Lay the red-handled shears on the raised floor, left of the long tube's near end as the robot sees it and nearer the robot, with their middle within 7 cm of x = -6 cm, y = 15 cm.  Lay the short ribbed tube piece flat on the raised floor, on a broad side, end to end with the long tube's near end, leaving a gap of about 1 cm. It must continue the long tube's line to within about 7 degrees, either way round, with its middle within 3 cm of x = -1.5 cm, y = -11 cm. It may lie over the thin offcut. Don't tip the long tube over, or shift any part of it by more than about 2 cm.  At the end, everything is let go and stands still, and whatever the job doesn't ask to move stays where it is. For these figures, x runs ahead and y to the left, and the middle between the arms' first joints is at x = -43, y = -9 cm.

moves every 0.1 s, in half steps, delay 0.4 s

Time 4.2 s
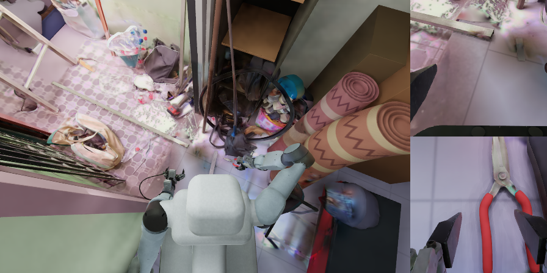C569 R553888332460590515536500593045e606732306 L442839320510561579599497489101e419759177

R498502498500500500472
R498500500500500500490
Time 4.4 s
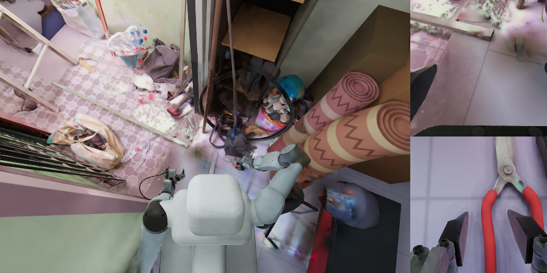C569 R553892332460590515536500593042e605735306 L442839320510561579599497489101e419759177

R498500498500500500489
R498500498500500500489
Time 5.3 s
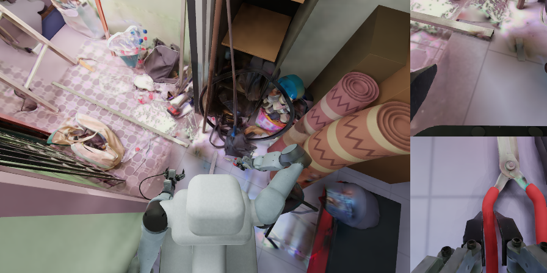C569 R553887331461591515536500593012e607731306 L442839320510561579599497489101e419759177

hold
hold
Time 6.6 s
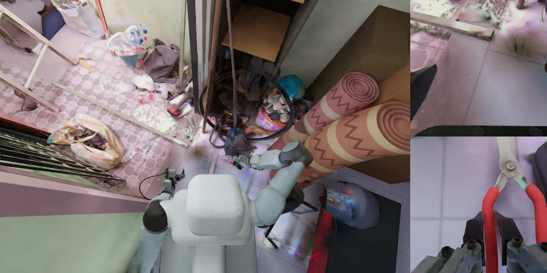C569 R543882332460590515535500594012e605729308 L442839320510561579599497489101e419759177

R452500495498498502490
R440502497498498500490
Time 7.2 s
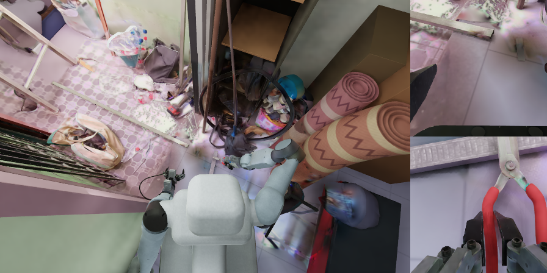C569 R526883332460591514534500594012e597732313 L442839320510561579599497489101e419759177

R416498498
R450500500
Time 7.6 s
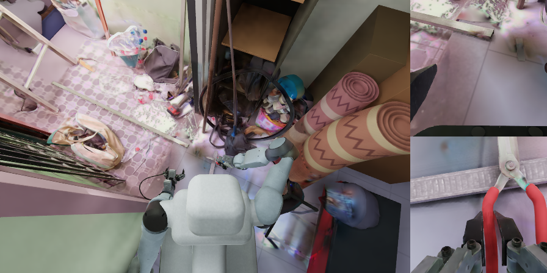C569 R517883331460591513532500595012e592735316 L442839320510561579599497489101e419759177

R418498499
R452500501
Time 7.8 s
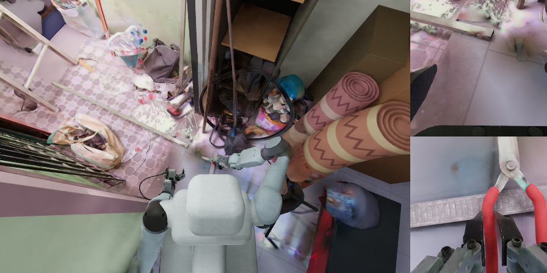C569 R508882331459590513531500595012e587736317 L442839320510561579599497489101e419759177

R456502501
R441502501500498500490
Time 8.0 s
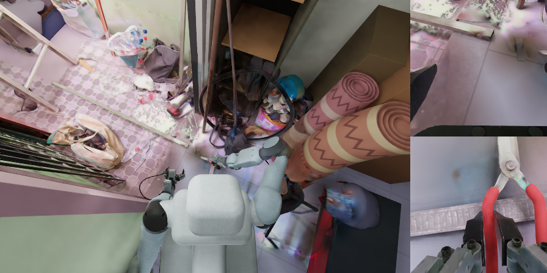C569 R506883331460591513531500595012e585737318 L442839320510561579599497489101e419759177

R418498499
R450500500
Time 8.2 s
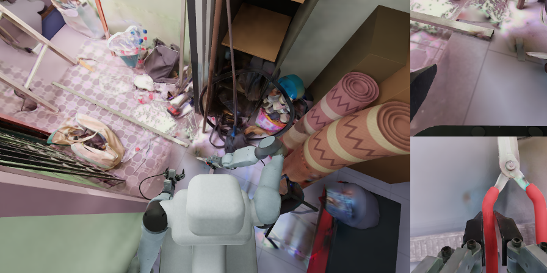C569 R497882331459590512530500595012e581739320 L442839320510561579599497489101e419759177

R453500503
R441502503500500500490e472528497
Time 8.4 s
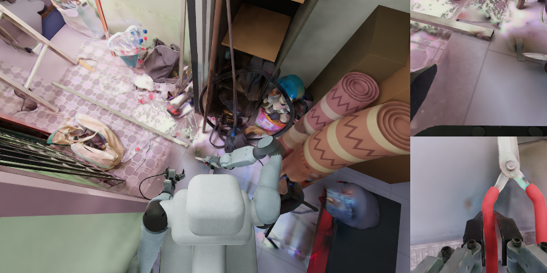C569 R492883331459590512529500596012e577741320 L442839320510561579599497489101e419759177

R418498499500496502490e464534494
R450500498
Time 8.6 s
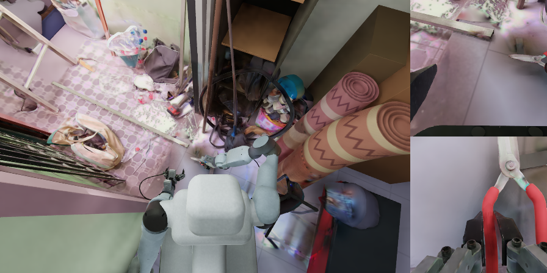C569 R486882331458590512528500596012e573742321 L442839320510561579599497489101e419759177

R450500500
R439502503
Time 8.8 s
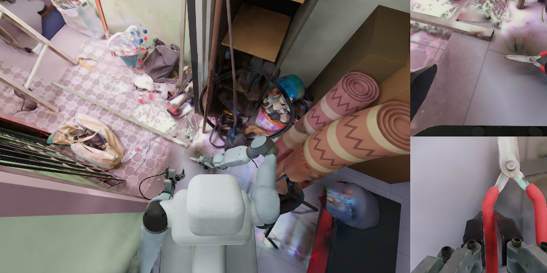C569 R483883331459591512529500596012e571743321 L442839320510561579599497489101e419759177

R418498499500498502490e457534491
R452498501e483530486
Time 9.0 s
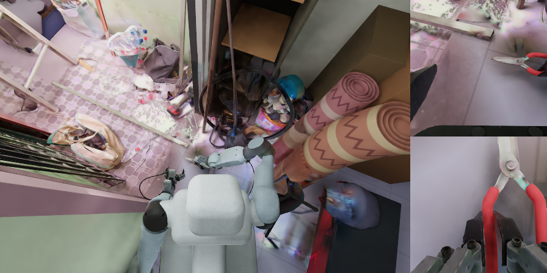C569 R476882331459590511527500596012e568746321 L442839320510561579599497489101e419759177

R454502501
R440506499
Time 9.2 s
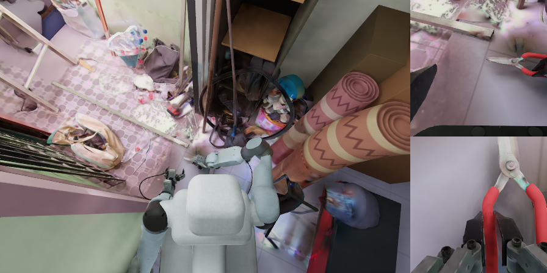C569 R471883331459591511527500596012e565748321 L442839320510561579599497489101e419759177

R428502498
R446522500
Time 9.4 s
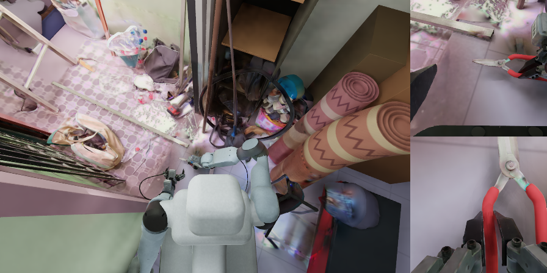C569 R463882331459590511526500597012e560751320 L442839320510561579599497489101e419759177

R459542503e461546471
R478544500e475546469
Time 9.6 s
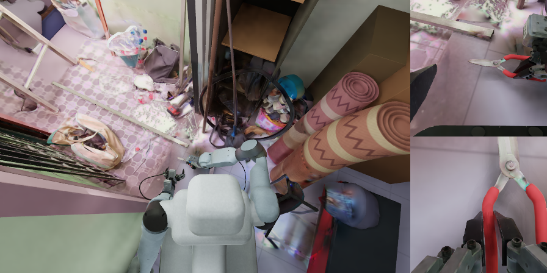C569 R458883331459590511526500597012e557753319 L442839320510561579599497489101e419759177

R490538497
R496524502
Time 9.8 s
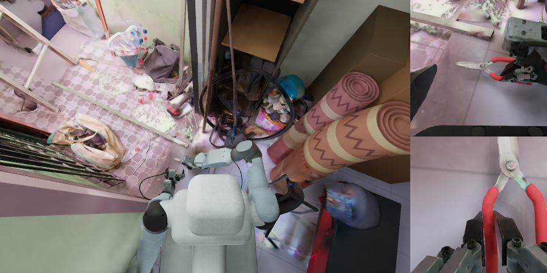C569 R453884331458590511526500597012e553755318 L442839320510561579599497489101e419759177

R496512500
R496504498498498500517e505514489
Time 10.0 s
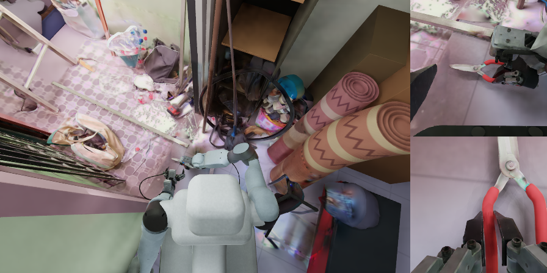C569 R449889331459590511526500597012e549760315 L442839320510561579599497489101e419759177

R496502496498498500517e507512491
R496500498498502502514
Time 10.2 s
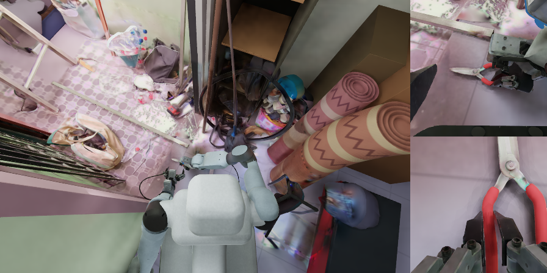C569 R449891332459590511527500596012e548762314 L442839320510561579599497489101e419759177

R500504496
R500504496
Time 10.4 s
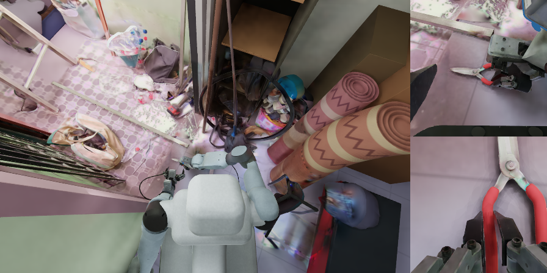C569 R449892332459591511525500597014e547763313 L442839320510561579599497489101e419759177

R500502498
R500500498
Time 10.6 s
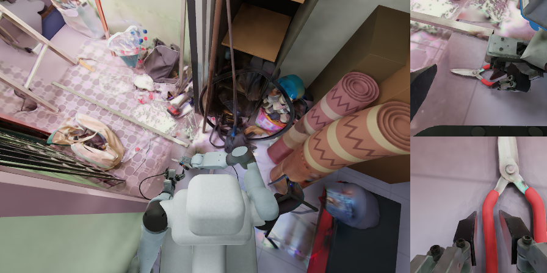C569 R449892332459590511525500597027e548763312 L442839320510561579599497489101e419759177

R500464500
R500426500
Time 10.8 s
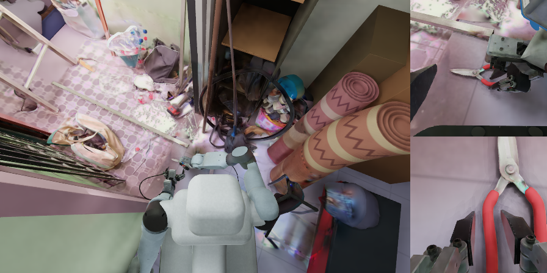C569 R449892331458590510526501597028e548763312 L442839320510561579599497489101e419759177

R508394503502500502540
R520382498502500502540
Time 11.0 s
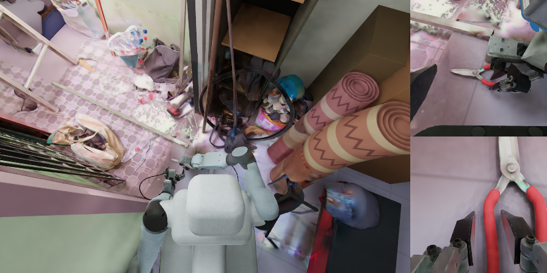C569 R449892331458590510526501597028e548763312 L442839320510561579599497489101e419759177

R512426497500498502532
R492470497500498504513
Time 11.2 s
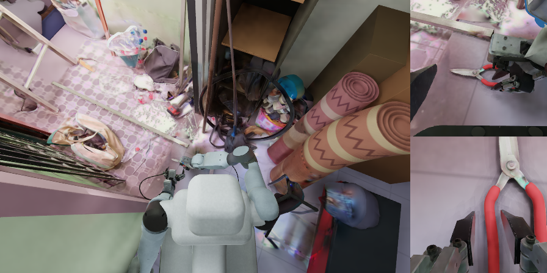C569 R450888331460591510526501597028e551761314 L442839320510561579599497489101e419759177

R496496496
hold
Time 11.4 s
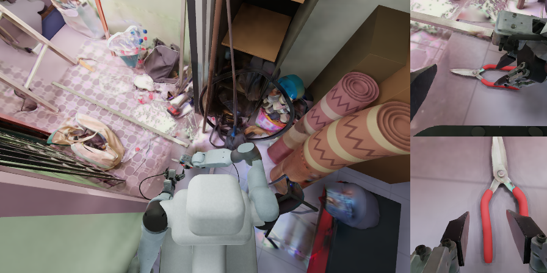C569 R453875332460591511527500596058e557756317 L442839320510561579599497489101e419759177

hold
hold
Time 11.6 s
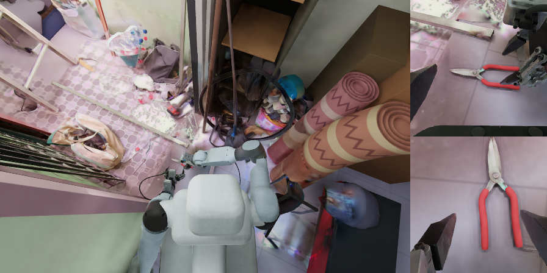C569 R453872332459591511526501596070e560753318 L442839320510561579599497489101e419759177

hold
hold
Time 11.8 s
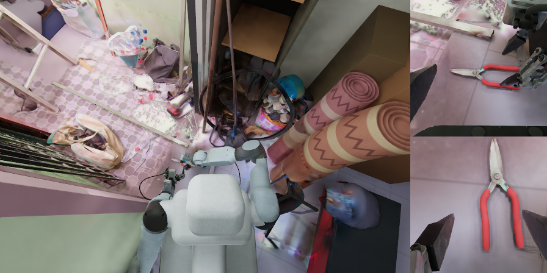C569 R453871331458590511526501596071e560753318 L442839320510561579599497489101e419759177

hold
R496498502500502502500e500500500
R488492503499512508500e506504497
R481486504500526516500e515512490
R483484506498538522500e524516485
R497484508495550524500e528520481
R522488517494562519500e533522478
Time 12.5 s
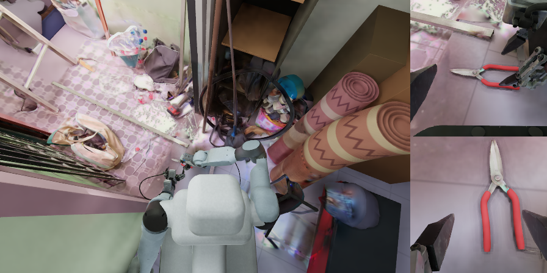C569 R451871332456589512530501595071e561754318 L442839320510561579599497489101e419759177

R553498512488572515500e537524474
R586510504485578506500e537524472
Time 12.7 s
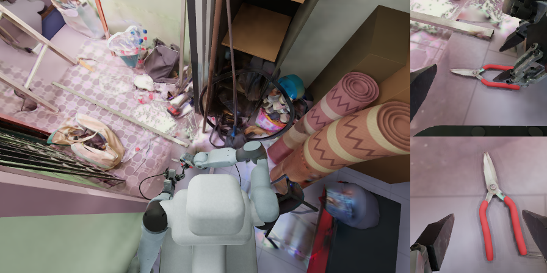C569 R449869333451585519543505590071e563755317 L442839320510561579599497489101e419759177

R616526485480580498500e538522470
R636536457477580491500e536522470
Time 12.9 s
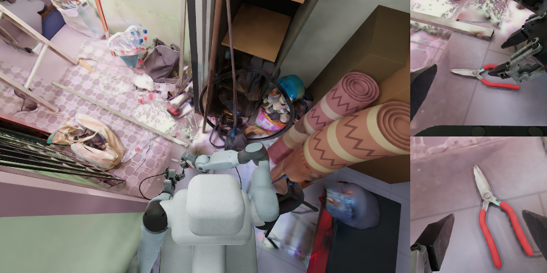C569 R452867336451582529563511577071e567758314 L442839320510561579599497489101e419759177

R645538432474576483500e531520471
R637534411472566481500e527516473
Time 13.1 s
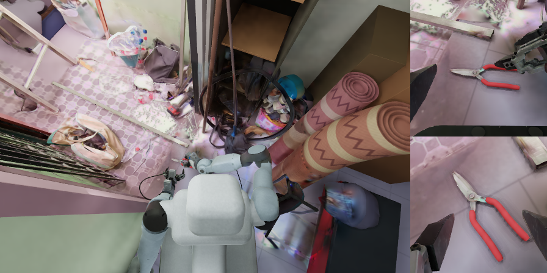C569 R461868338459582539583516554071e571760312 L442839320510561579599497489101e419759177

R615524408474552481500e525512479
R588516419478538483500e518508484
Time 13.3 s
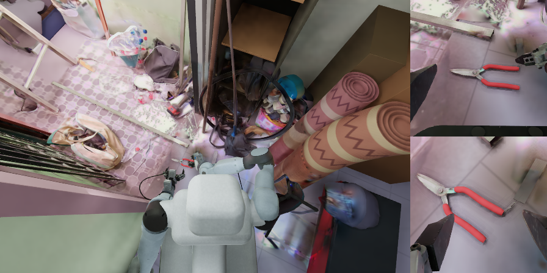C569 R476872335475587543596516524071e574762309 L442839320510561579599497489101e419759177

R546506449487522490500e509506489
R514500479496508498500e504502496
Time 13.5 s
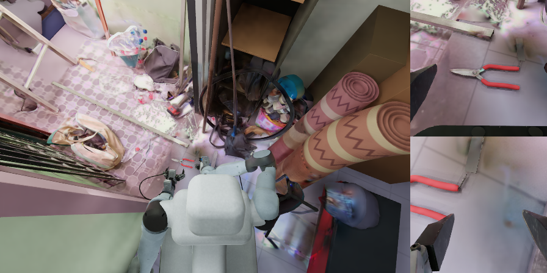C569 R492876326492592537599510497071e577764306 L442839320510561579599497489101e419759177

R500500496
hold
